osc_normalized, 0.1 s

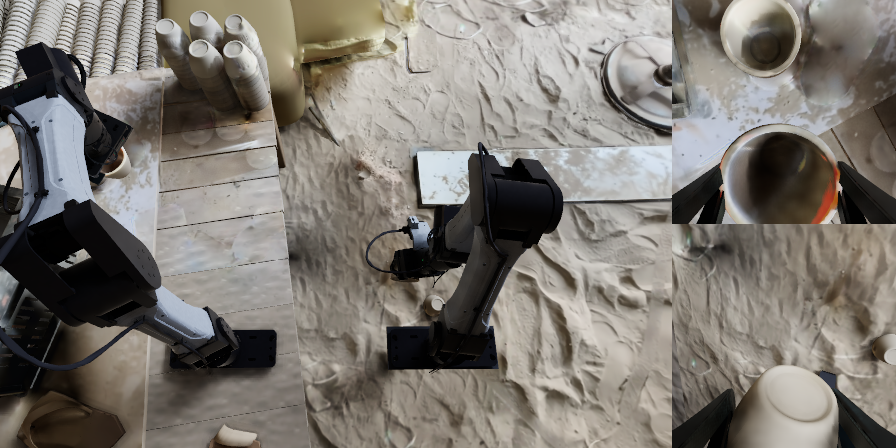R 189 -174 339, 6 35 -93, 14 -93 -34, 59. L 334 415 639, 14 29 -95, 92 -38 2, 68. Camera -4 -2 1294, 30 0 -95, -1 -100 0

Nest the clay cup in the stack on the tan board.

[0.004, 0.066, 0.065, 0.057, 0.067, -0.062, -0.14, 0.010, 0.044, 0.009, 0.003, -0.001, 0.029, -0.34]
